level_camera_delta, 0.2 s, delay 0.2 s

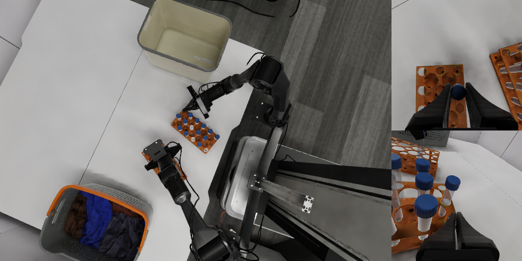R -34 962 215, -83 40 -38, -51 -28 81, 0. L -136 916 28, -28 87 40, 84 1 55, 20. Camera 1033, 1 99 12, 100 -1 0

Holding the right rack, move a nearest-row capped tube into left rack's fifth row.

R506510500500501496500 L502506499500501499488
